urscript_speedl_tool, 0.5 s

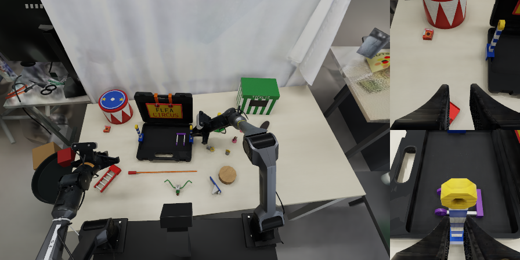R -6 861 539, -77 64 2, 3 0 100, 13. L -363 728 355, -7 68 73, 99 0 10, 21. Camera 950, 0 84 54, 100 0 0

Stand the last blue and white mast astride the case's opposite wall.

speedl(in_tool([-0.002, -0.001, 0.000, 0.00, 0.00, 0.00]), a=5) # right
rq_move(255) # right
speedl(in_tool([0.000, 0.000, 0.000, 0.00, 0.00, 0.00]), a=5) # left
rq_move(199) # left
